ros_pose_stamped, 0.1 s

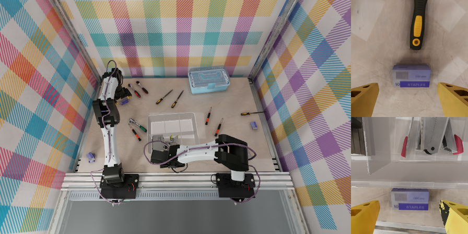R 97 30 34, 24 6 -97, 10 -99 -3, 75. L 516 366 35, 8 5 -100, 56 -83 0, 73. Camera -162 6 950, 51 0 -86, 0 -100 -1
right_pose: {position: {x: 0.0965, y: 0.0296, z: 0.0344}, orientation: {x: -0.991, y: -0.049, z: -0.124, w: 0.023}}
right_gripper: {position: 0.0745}
left_pose: {position: {x: 0.5162, y: 0.3661, z: 0.0353}, orientation: {x: -0.955, y: -0.291, z: -0.047, w: 0.014}}
left_gripper: {position: 0.0726}

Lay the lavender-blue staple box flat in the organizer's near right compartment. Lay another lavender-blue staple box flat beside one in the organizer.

right_pose: {position: {x: 0.0947, y: 0.0303, z: 0.0178}, orientation: {x: -0.993, y: -0.052, z: -0.110, w: 0.004}}
right_gripper: {position: 0.0756}
left_pose: {position: {x: 0.5187, y: 0.3658, z: 0.0173}, orientation: {x: -0.957, y: -0.287, z: -0.040, w: 0.016}}
left_gripper: {position: 0.0738}
